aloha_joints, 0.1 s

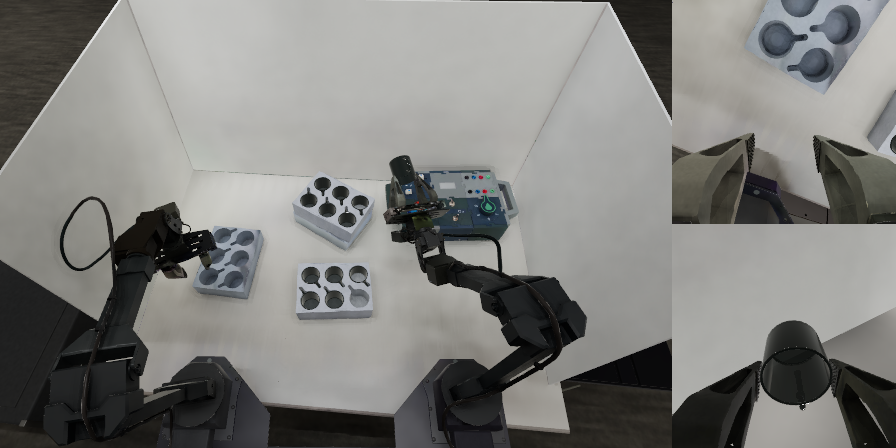R joints 14 3 51 0 -68 -168, 440 -176 346, 94 24 24, -30 93 23, 50. L joints 8 -17 33 -1 72 -16, 262 323 242, 1 -1 -100, 39 -92 1, 46. Camera -104 -24 1030, 53 2 -85, 0 -100 -2
[0.145, -0.290, 0.579, -0.016, 1.259, -0.271, 0.68, 0.249, 0.048, 0.890, 0.007, -1.189, -2.930, 0.73]

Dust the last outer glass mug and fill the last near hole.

[0.145, -0.290, 0.579, -0.016, 1.259, -0.271, 0.68, 0.324, 0.110, 0.875, -0.006, -1.572, -2.929, 0.53]
